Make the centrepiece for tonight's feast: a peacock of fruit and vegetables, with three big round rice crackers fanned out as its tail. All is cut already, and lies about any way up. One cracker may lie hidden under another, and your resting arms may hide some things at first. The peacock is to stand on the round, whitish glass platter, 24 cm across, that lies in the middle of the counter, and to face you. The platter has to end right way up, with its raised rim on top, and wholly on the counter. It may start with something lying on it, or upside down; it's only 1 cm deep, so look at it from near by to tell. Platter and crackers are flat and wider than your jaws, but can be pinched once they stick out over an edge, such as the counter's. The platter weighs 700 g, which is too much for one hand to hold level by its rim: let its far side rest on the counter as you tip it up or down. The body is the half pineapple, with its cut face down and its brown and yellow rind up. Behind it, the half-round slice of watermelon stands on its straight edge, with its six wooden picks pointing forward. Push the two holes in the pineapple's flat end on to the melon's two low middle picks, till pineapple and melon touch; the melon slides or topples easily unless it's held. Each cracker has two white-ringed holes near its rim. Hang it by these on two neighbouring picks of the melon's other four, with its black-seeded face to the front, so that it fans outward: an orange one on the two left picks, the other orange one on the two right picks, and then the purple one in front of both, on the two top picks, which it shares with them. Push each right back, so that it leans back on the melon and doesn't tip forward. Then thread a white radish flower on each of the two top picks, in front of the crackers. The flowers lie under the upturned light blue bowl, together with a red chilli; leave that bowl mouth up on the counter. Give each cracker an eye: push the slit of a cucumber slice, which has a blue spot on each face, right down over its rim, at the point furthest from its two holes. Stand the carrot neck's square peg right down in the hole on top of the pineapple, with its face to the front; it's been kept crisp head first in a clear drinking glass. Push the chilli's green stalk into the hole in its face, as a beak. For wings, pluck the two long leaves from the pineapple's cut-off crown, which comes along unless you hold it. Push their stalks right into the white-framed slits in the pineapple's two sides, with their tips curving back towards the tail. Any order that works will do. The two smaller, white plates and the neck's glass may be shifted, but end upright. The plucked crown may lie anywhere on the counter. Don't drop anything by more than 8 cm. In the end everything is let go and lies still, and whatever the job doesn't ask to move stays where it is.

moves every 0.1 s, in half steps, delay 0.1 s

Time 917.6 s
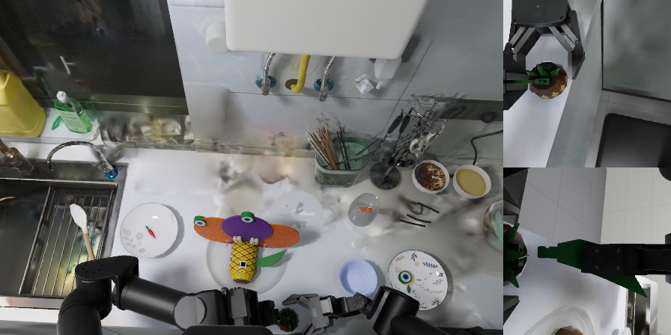C563 R534810287410541486484500599078e623732249 L527792287542590507411543486003e420753294

hold
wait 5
R524484504 L479500520500502494498
R548468508 L457498541501504487498
R559462513 L444498553503502487498
R538474510 L462498535502502491498
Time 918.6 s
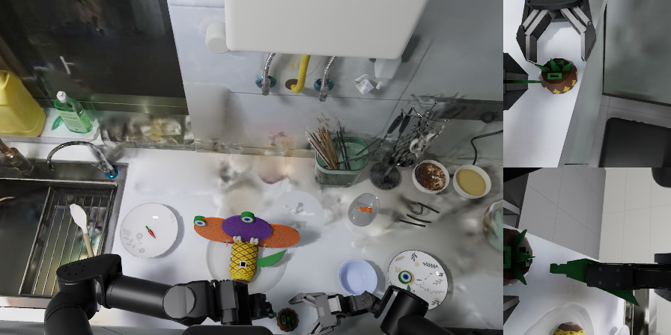C563 R540806287410541485484501599079e624728247 L522791292548587506413549488003e410749292

R535476513500504492494 L461500533502502491498
R543468515498506486494 L453500540500504485498
R553460519498508486500 L439502550501504487498
R535474513500506492500 L458502536502502493498
R533476514499506488492 L456502530502502491498
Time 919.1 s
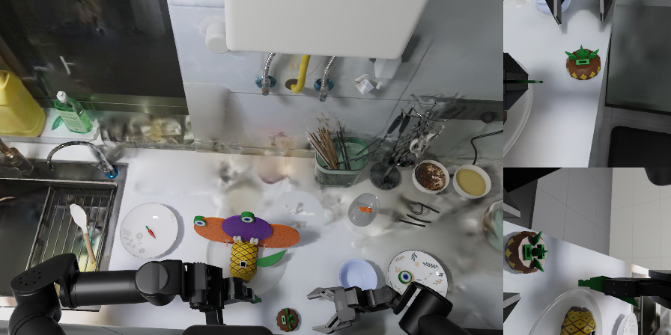C563 R551799290413548489489503599074e628717242 L510791301558581504419558492003e394740286

R542472516497508482492 L445500527500506484498
R549464522499510480494 L430502540502504485498
R531474514499508488500 L452504528502502491498
R531480514499506488491 L453504525501502489498
R542484516497508482491 L445500527500506484498
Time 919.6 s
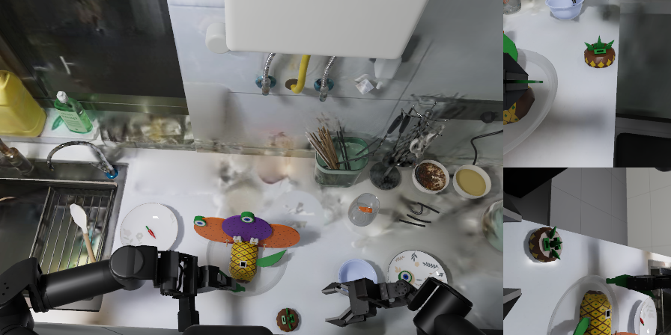C563 R560793294420560493497507600065e629708236 L498790307569573502427569496003e384733279

R549478522499512480494 L430504540502504483498
R531482514499508488500 L452504530501502489498
R533488514499506488492 L457510534501502489498
R546494517497508482492 L456508543501508479498
R553492521497510480494 L444516554501506479498
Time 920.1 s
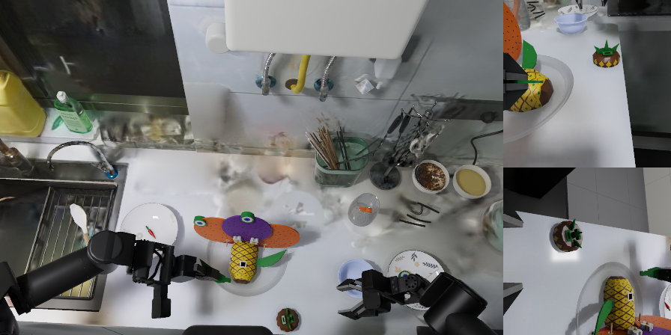C563 R571790297430571497506510599054e629701232 L486790315580560498440580500003e380729275

R549494520497510480490 L465526561501506481498e525528522
R549496520499512480491 L484536562501506481498e541540537
R551496519499512480494 L494540562500506477498
R530498513499506488500 L494528539499504488498
R537498515498506484500 L513524519499500496498
